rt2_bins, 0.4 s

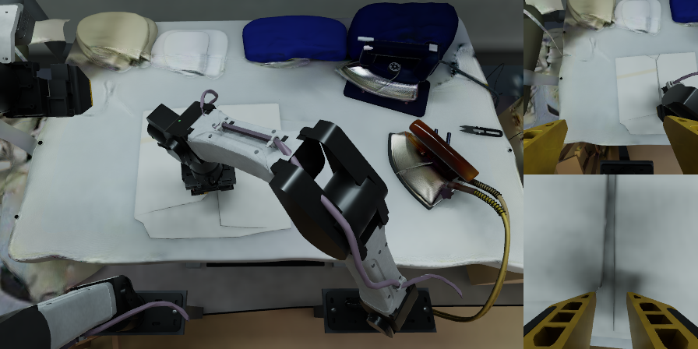R 250 88 31, 0 0 -100, 15 -99 0, 29. L 278 289 320, 50 2 -87, 4 -100 0, 94. Camera -3 -15 699, 39 0 -92, -1 -100 0

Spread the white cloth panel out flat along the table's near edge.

0 128 128 128 126 127 128 179 128 128 128 128 128 128 0
